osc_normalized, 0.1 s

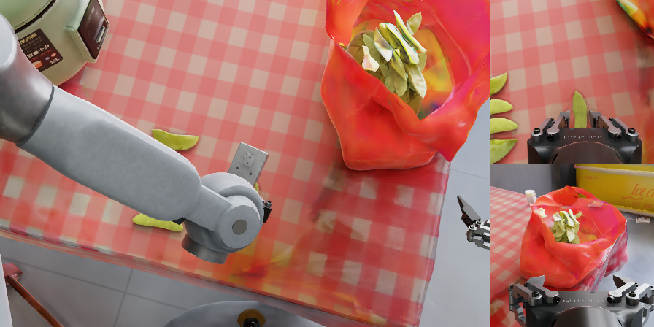R 300 -338 177, 79 22 -58, 26 -96 -1, 102. L 317 7 17, 27 -12 -95, -42 -91 0, 31. Camera 96 14 1021, 27 0 -96, 0 -100 0

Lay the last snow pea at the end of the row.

[0.000, 0.000, 0.000, 0.000, 0.000, 0.000, -1.00, 0.000, 0.000, 0.000, 0.000, 0.000, 0.000, 0.41]
